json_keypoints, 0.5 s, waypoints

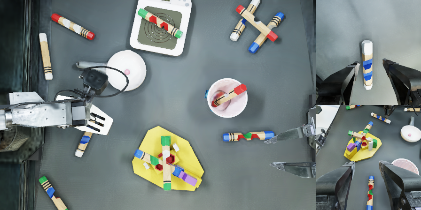R -46 -198 262, -14 84 -52, 98 17 1, 38. L 23 220 59, 0 -1 -100, -40 -92 0, 37. Camera 7 -5 863, 7 6 -100, 0 -100 -6
{"right": {"points": [-29.4, -299.7, 324.0, -74.8, -203.3, 261.7, -18.1, -193.4, 262.3]}, "left": {"points": [22.7, 220.9, 178.9, 11.7, 193.8, 59.1, 34.8, 246.3, 58.8]}}

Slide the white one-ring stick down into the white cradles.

{"right": {"points": [-30.1, -296.2, 322.5, -76.2, -201.0, 258.8, -18.8, -190.9, 259.0]}, "left": {"points": [23.2, 225.3, 179.9, 12.4, 198.5, 59.9, 35.6, 251.7, 60.0]}}
